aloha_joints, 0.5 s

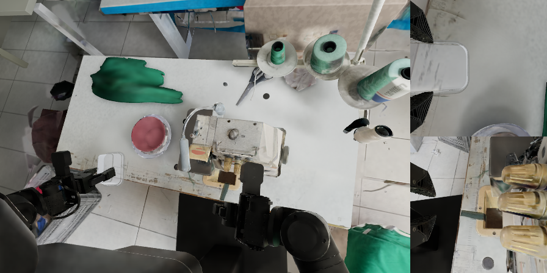R joints 38 -26 8 -129 -94 61 -52, 82 -79 126, 0 43 -90, -12 -90 -42, 29. L joints 44 77 -21 -111 79 -2 27, 196 411 57, 42 3 -91, 7 -100 0, 71. Camera 154 -211 858, 20 26 -94, 5 -96 -26
[0.776, 1.336, -0.373, -1.932, 1.381, -0.030, 0.472, 0.75, 0.659, -0.454, 0.143, -2.248, -1.644, 1.069, -0.909, 0.31]

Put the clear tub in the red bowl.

[0.739, 1.263, -0.390, -1.892, 1.352, -0.011, 0.471, 0.69, 0.659, -0.454, 0.143, -2.248, -1.644, 1.069, -0.909, 0.31]
